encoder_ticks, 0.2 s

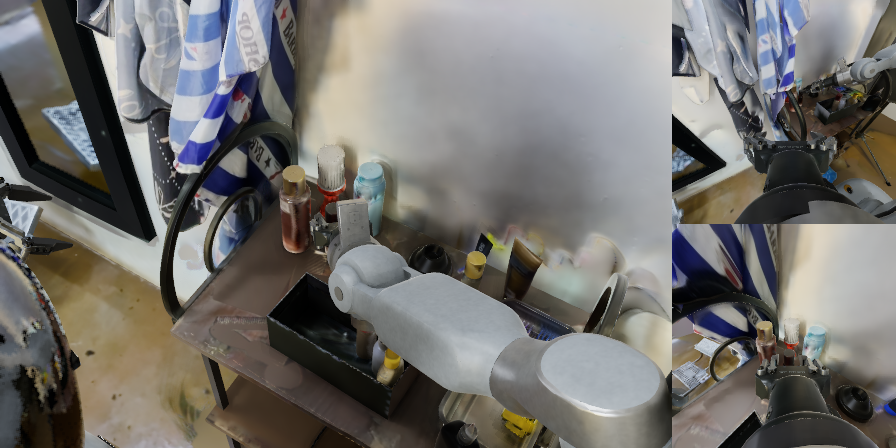R joints -159 -81 95 82 103 -3 24, 622 205 119, 61 61 -50, 71 -71 0, 47. L joints 143 -53 -114 -122 -52 34 52, 300 458 233, 75 -31 -59, -39 -92 -3, 102. Camera 17 -229 947, 54 38 -75, 58 -82 0
242,1132,3131,2985,3226,2014,2318,47,3674,1450,754,656,1461,2432,2640,102

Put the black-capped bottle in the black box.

225,1109,3126,2942,3220,2018,2306,44,3674,1450,754,656,1461,2432,2640,102
